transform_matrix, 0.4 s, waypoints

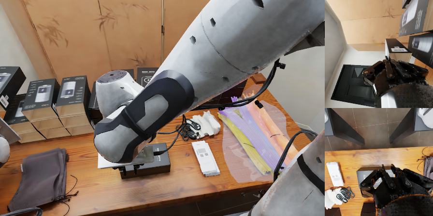R 229 49 105, -14 0 -99, 1 100 0, 30. L 512 498 251, 99 5 15, 15 0 -99, 4. Camera -117 6 720, 70 -12 -70, -17 -99 0
right matrix: -0.990 0.008 -0.140 0.229 0.008 1.000 0.001 0.049 0.140 0.000 -0.990 0.105; gripper: 0.030
left matrix: 0.048 0.152 0.987 0.512 -0.999 0.004 0.048 0.498 0.003 -0.988 0.152 0.251; gripper: 0.004

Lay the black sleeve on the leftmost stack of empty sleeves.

right matrix: -0.990 0.009 -0.141 0.229 0.009 1.000 0.002 0.049 0.141 0.001 -0.990 0.105
left matrix: 0.082 0.148 0.986 0.520 -0.997 0.016 0.080 0.507 -0.004 -0.989 0.149 0.248; gripper: 0.018
